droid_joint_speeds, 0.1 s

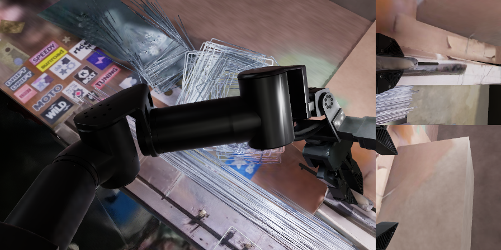R joints 1 -11 -31 -146 -3 67 45, 481 -337 222, 93 25 -28, 26 -96 0, 103. L joints -64 24 -59 -84 17 45 -61, 531 -44 88, 1 -65 -76, -100 -3 1, 22. Camera 103 42 882, 39 30 -87, 62 -79 1

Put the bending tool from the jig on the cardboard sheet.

[0.00, 0.00, 0.00, 0.00, 0.00, 0.00, 0.00, 0.00, -0.04, 0.00, -0.06, 0.00, 0.04, -0.01, 0.05, 1.00]
